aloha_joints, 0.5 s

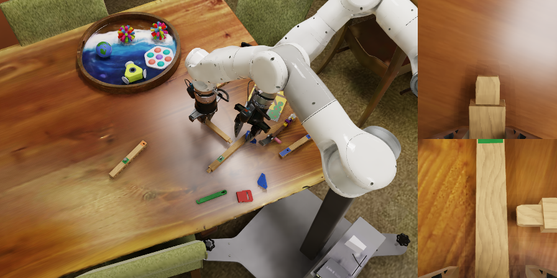R joints 15 -82 -51 -90 90 11 17, 380 117 35, 0 50 -86, 100 -1 -1, 37. L joints -17 -102 101 -56 169 52 -6, 518 151 36, -1 0 -100, 0 -100 0, 18. Camera -33 693 1204, 36 -36 -86, -71 -70 0
[-0.288, -1.776, 1.759, -0.983, 2.951, 0.900, -0.111, 0.22, 0.258, -1.424, -0.882, -1.576, 1.568, 0.185, 0.294, 0.46]

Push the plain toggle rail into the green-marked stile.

[-0.268, -1.774, 1.762, -0.969, 2.946, 0.890, -0.106, 0.00, 0.237, -1.439, -0.885, -1.556, 1.564, 0.180, 0.289, 0.46]
